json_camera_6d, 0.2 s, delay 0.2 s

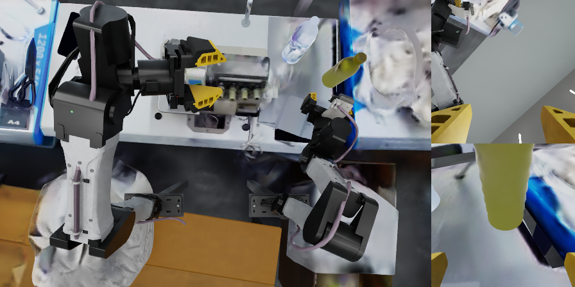R 370 -137 785, 35 -81 46, 92 38 -3, 94. L 2 -121 424, 95 -11 28, 11 -73 -67, 56. Camera 1166, -1 -7 -100
{"right": {"position": [0.370, -0.137, 0.785], "rotation": [0.152, -0.436, -0.887, 0.923, 0.383, -0.031], "gripper": 0.094}, "left": {"position": [0.002, -0.121, 0.424], "rotation": [-0.283, -0.674, 0.683, 0.113, -0.730, -0.674], "gripper": 0.056}}

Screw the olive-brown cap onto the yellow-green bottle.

{"right": {"position": [0.382, -0.162, 0.783], "rotation": [0.113, -0.350, -0.930, 0.920, 0.391, -0.035], "gripper": 0.094}, "left": {"position": [0.002, -0.120, 0.424], "rotation": [-0.282, -0.674, 0.683, 0.113, -0.730, -0.674], "gripper": 0.056}}
